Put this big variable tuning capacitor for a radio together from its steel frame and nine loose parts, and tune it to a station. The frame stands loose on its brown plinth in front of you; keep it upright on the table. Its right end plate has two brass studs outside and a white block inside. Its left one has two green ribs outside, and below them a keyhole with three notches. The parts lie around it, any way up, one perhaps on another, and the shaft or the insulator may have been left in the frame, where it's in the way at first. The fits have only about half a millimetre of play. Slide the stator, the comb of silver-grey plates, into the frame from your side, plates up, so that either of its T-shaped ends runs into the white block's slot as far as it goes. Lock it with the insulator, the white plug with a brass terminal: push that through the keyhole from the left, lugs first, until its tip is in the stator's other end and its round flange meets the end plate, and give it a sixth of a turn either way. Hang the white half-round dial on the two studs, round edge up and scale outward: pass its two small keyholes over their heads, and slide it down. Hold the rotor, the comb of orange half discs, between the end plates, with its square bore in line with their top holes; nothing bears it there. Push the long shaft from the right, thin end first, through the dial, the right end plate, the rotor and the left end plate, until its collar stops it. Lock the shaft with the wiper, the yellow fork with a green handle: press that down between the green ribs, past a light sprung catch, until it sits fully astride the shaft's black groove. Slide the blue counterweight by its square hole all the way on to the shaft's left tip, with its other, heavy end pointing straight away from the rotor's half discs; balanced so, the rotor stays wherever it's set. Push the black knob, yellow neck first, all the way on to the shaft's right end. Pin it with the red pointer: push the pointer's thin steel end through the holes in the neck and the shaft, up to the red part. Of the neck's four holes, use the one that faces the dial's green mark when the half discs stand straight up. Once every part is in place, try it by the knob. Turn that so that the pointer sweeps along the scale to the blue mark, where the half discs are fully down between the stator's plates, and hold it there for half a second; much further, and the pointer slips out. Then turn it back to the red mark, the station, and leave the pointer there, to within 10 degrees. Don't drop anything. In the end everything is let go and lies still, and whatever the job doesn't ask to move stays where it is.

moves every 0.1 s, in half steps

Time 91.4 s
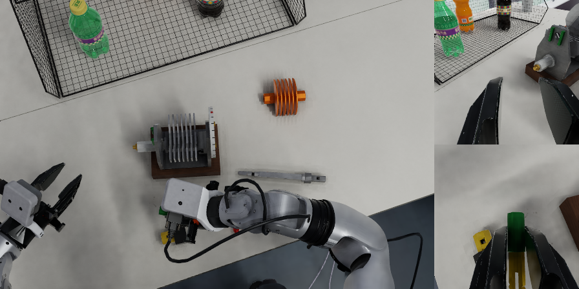C572 R476716291426567510516503599014e550688276 L442699306554519582584501445031e428676226

R410556516504466488490
R434548520504474490490
R459534514503482494490
R470522509502486498490
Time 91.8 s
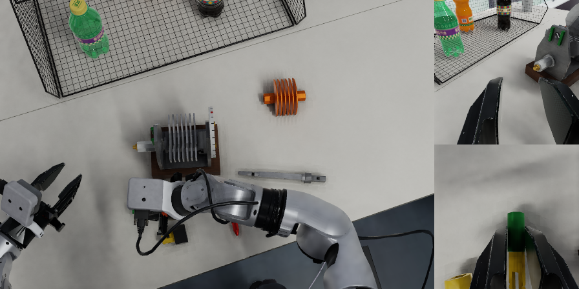C572 R465724294430572500500501600014e537684279 L442699306554519582584501445031e428676226

R483520505502492500490
R488520502
R488510498
R488500496
